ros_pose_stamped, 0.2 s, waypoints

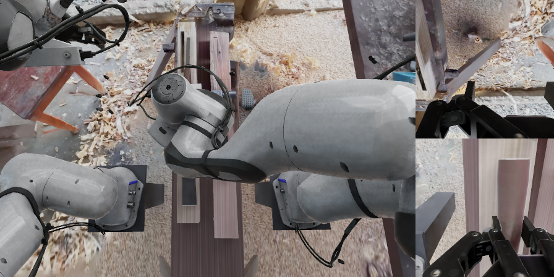R 162 63 125, -5 -1 -100, 1 -100 1, 31. L 375 323 309, 22 -2 -98, 0 100 -2, 89. Camera -11 -13 888, 21 1 -98, -1 -100 -1
right_pose: {position: {x: 0.1621, y: 0.0634, z: 0.1247}, orientation: {x: 1.000, y: 0.005, z: -0.023, w: 0.004}}
right_gripper: {position: 0.0308}
left_pose: {position: {x: 0.3745, y: 0.3231, z: 0.3093}, orientation: {x: -0.002, y: 0.994, z: -0.011, w: 0.110}}
left_gripper: {position: 0.0888}

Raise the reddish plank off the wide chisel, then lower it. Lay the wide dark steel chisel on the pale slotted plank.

right_pose: {position: {x: 0.1650, y: 0.0661, z: 0.1078}, orientation: {x: 1.000, y: -0.001, z: -0.013, w: 0.001}}
right_gripper: {position: 0.0003}
left_pose: {position: {x: 0.3700, y: 0.3293, z: 0.2922}, orientation: {x: 0.000, y: 0.996, z: -0.001, w: 0.088}}
left_gripper: {position: 0.0887}
